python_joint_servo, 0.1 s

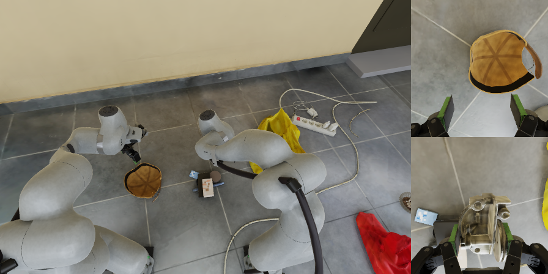R joints 12 12 16 -123 -16 129 33, 501 -90 146, 1 -17 -98, 9 -98 17, 63. L joints -22 -21 26 -143 11 123 36, 426 335 244, 0 0 -100, -64 -77 0, 84. Camera -128 4 1224, 57 -3 -82, -1 -100 3
right.servo_j([0.202, 0.210, 0.274, -2.140, -0.277, 2.246, 0.578])
right.gripper.move(0.063)
left.servo_j([-0.391, -0.363, 0.446, -2.495, 0.191, 2.144, 0.631])
left.gripper.move(0.084)

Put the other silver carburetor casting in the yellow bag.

right.servo_j([0.152, 0.143, 0.247, -2.235, -0.274, 2.302, 0.473])
right.gripper.move(0.023)
